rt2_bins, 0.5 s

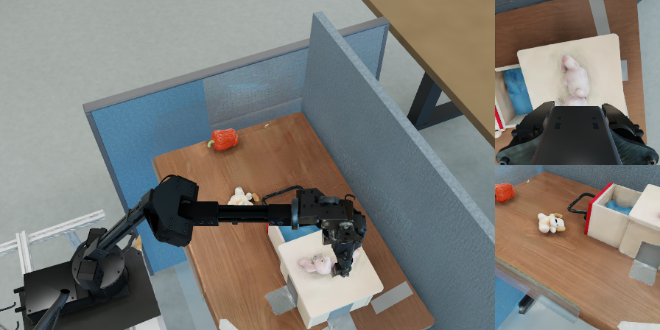R 409 -158 170, 6 3 -100, -13 -99 -4, 55. Camera 151 -457 962, 18 55 -82, 95 -32 0

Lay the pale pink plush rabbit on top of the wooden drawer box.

0 128 128 129 128 128 128 1
